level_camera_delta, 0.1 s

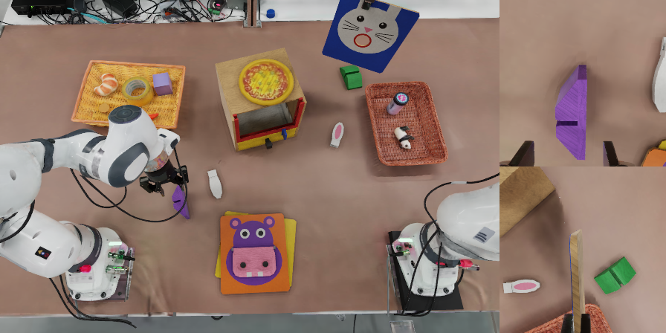R 328 621 726, -1 100 -1, 37 1 93, 6. L -250 900 262, 6 98 -20, 96 0 28, 56. Camera 1034, -1 94 35, 100 1 0

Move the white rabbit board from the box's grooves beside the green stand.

R521534521501473500494 L500500500500500500501
